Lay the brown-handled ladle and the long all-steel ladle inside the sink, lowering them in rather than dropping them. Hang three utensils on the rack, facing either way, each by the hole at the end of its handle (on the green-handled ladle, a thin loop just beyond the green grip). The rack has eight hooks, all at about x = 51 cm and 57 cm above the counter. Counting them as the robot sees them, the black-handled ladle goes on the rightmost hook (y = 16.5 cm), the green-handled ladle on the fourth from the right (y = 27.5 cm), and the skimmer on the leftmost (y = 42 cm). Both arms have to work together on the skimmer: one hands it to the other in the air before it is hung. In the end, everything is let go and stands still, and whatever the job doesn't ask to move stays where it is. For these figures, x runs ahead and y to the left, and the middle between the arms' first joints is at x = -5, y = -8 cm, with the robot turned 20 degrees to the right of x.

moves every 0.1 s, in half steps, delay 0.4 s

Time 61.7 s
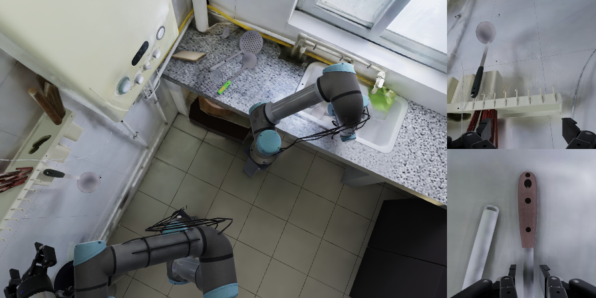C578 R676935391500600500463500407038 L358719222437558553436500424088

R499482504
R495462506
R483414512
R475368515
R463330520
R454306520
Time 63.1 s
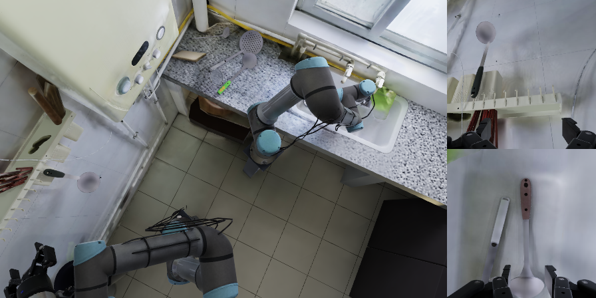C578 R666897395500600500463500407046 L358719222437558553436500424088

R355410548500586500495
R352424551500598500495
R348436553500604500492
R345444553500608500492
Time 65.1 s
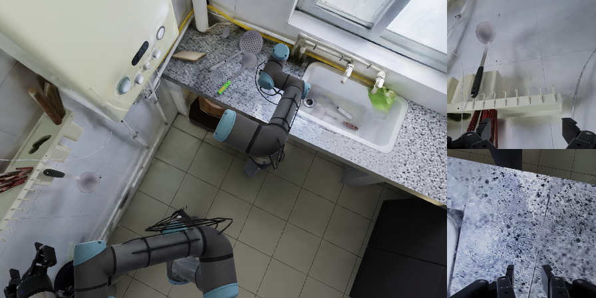C578 R556867421500600500404500529038 L358719222437558553436500424088

R308556524500546500500
R337570521500534500500
R380570515500520500500
R416562512500512500500
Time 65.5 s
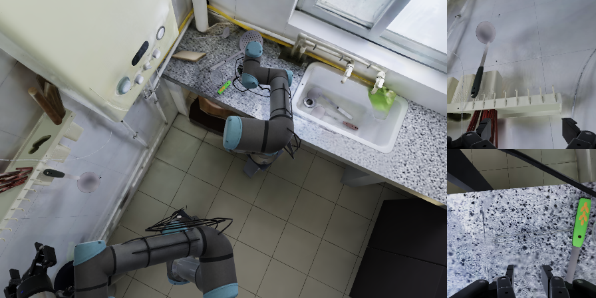C578 R528870425500600500416500554038 L358719222437558553436500424088

R448544506
R470528505
R485514502
R493506502
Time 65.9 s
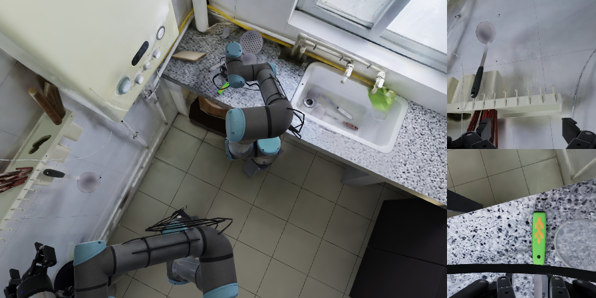C578 R508878428500600500425500567038 L358719222437558553436500424088

R496502502
hold
hold
hold
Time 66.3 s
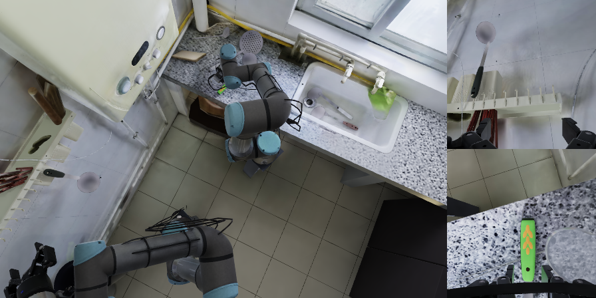C578 R503882428500600499427500568038 L358719222437558553436500424088

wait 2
R500506500
R500514500
R501532501
R501548499
R501556499
R501558499
R501548499
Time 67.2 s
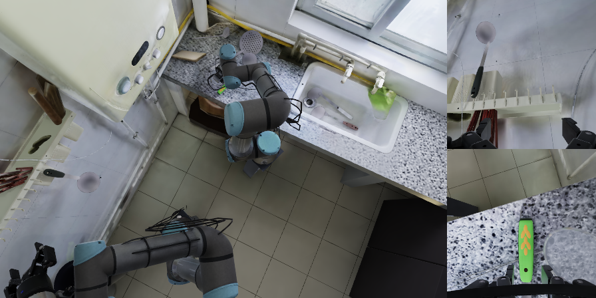C578 R503882429500600500427500568038 L358719222437558553436500424088

R503540497
R501526496500500500462
R501516496500500500461
R503510497500500500462
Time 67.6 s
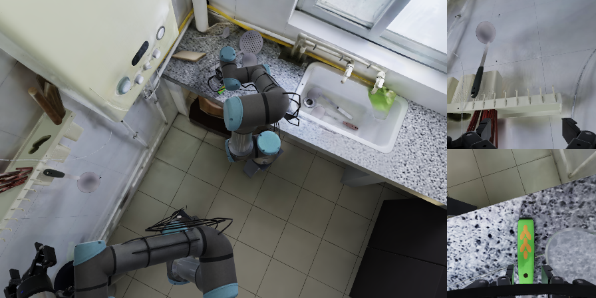C578 R502888429500600500427500568038 L358719222437558553436500424088

R501506499
R501504499500500500478
R501504496499500499479
R501490496499500499479
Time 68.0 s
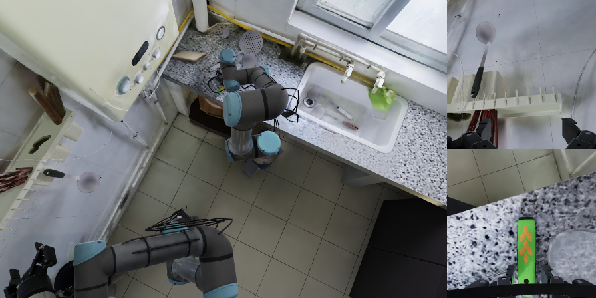C578 R503892429500600500427500568030 L358719222437558553436500424088

R501478496499500499479
R501442496
R500406500
R501368501
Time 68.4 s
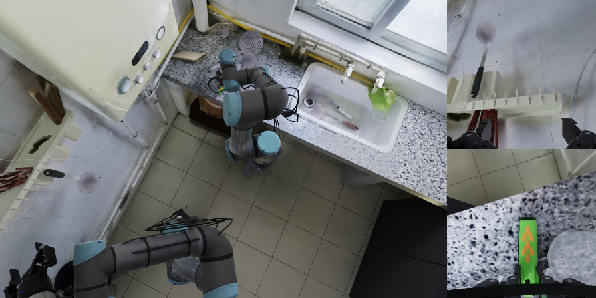C578 R503892429500600501427499568020 L358719222437558553436500424088

R500342500
R500354500
R501374499
R501414499
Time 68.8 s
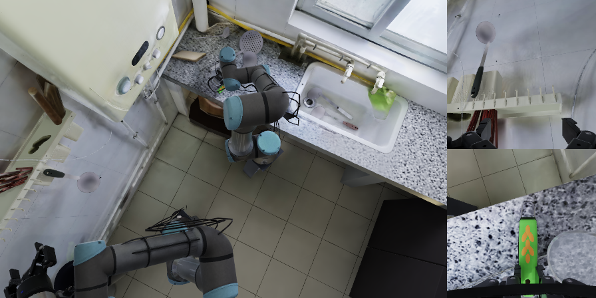C578 R503887429500600500427500568020 L358719222437558553436500424088

R501446499
R501470499
R501484499
R500490500
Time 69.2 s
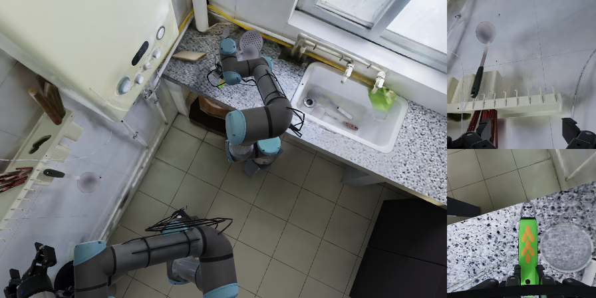C578 R503870429500600500427500568020 L358719222438558553436500424088

R500494500
hold
hold
hold
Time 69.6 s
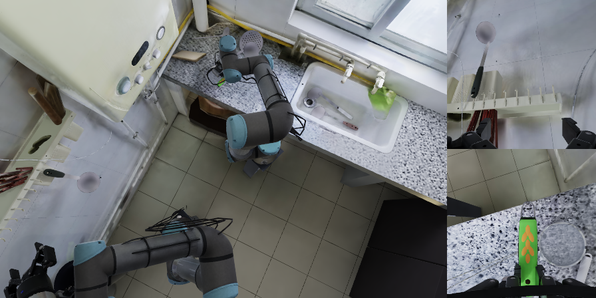C578 R503865429500600500427500568020 L358719222438558553436500424088

hold
hold
R487488493500504500490
R475472485500510500490
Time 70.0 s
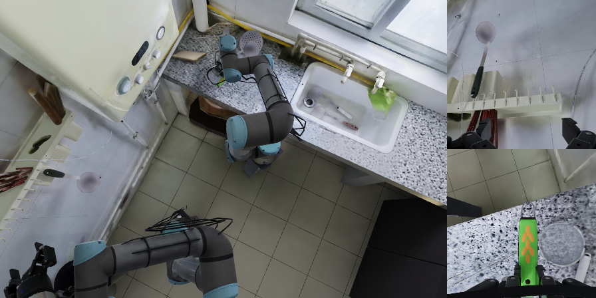C578 R503864429500600500427500568020 L358719222438558553436500424088

R442432465500522503490
R414398448500532503490
R390372425500540508490
R373358407500546511490
R364358391501548517490
R361360377501548523490
R357370363503546530490
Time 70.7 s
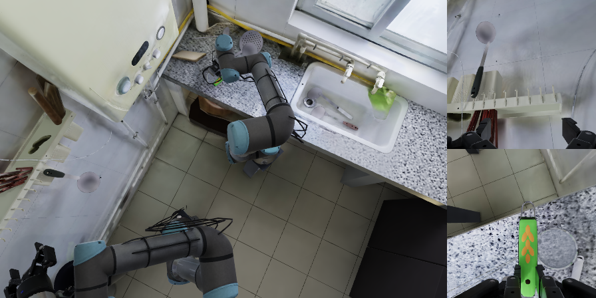C578 R497858426500600500432500574020 L358719222438558553436500424088

R358378353503546535490
R358390339503544541490
R359400329503542547490
R359408320505540551490
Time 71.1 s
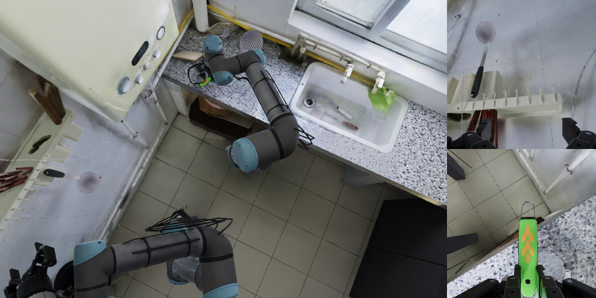C578 R481841414494600501448496585020 L358719222438558553436500424088

R361416314506540555490
R362418310507540558490
R362420307507540558490
R362420307507538558490
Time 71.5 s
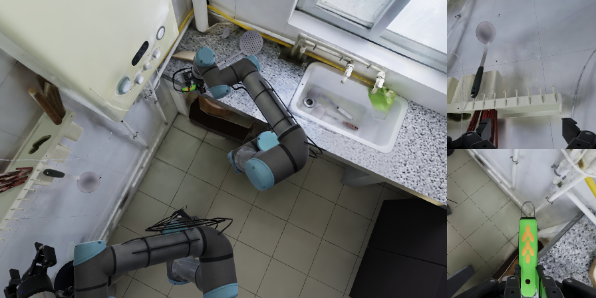C578 R463827395478597506466487593020 L358719222438558553436500424088

R364420306505536556490
R364420306504534558490
R364420306502532557490
R361422306499530554490
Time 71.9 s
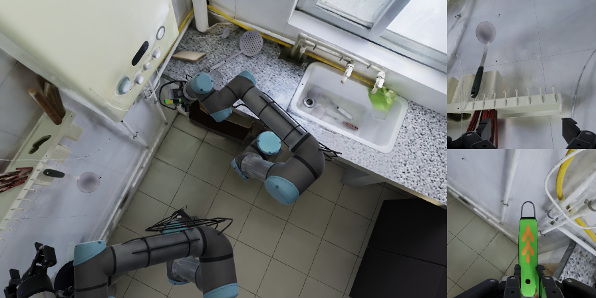C578 R446818373458590515486478597020 L358719222438558553436500424088

R361422306498528552490
R359420305495524553490
R359420305494522551490
R359422305492520550490
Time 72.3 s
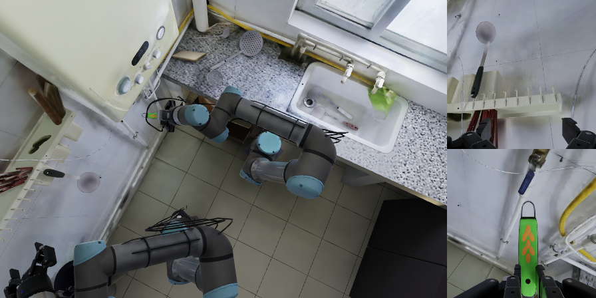C578 R430808351442578525506474596020 L358719222438558553436500424088

R359422305493518548490
R359424305492516547490
R361424306492516547490
R361426306490516546490
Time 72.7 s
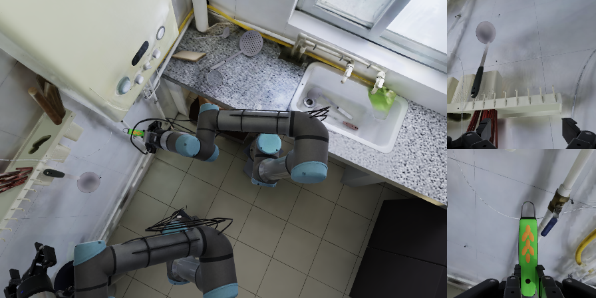C578 R412798328430564531522478595020 L358719222438558553436500424088

R361426306490516546490
R359426307490514546490
R361428309492514544490
R363434321495512541490
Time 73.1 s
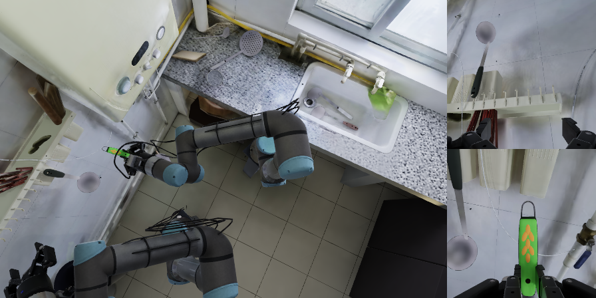C578 R395789305421550535532486594020 L358719222438558553436500424088

R363440333496512537490
R366452357500508530490
R368464378505504524490
R376474402509502517490
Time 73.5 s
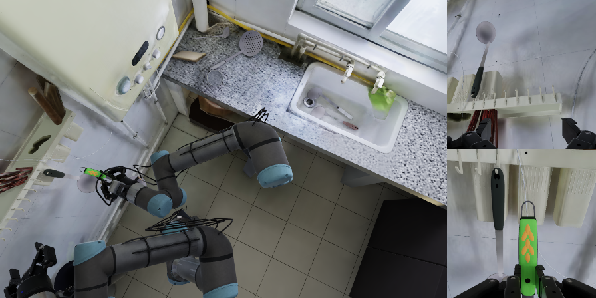C578 R378779283415536538540496592020 L358719222438558553436500424088

R384482417510500512490
R406488437509500508490
R426494453509500505490
R451498471506500503490
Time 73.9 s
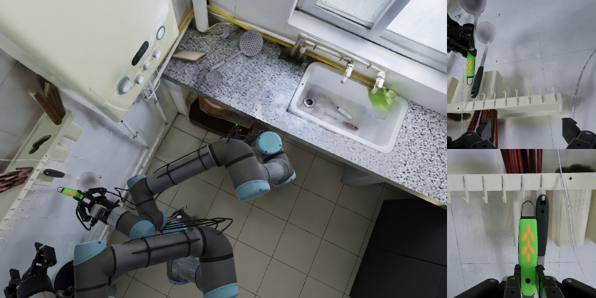C578 R362772265412524541543503590020 L358719222437558553436500424088

R470500483
R483502492
R490504496
R496504499
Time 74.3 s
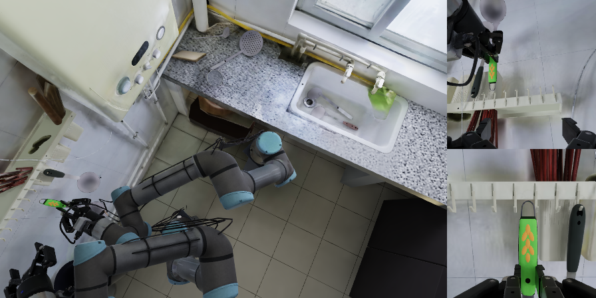C578 R350770256411518542543501590020 L358719222437558553436500424088

R497504500
R499504499
hold
hold
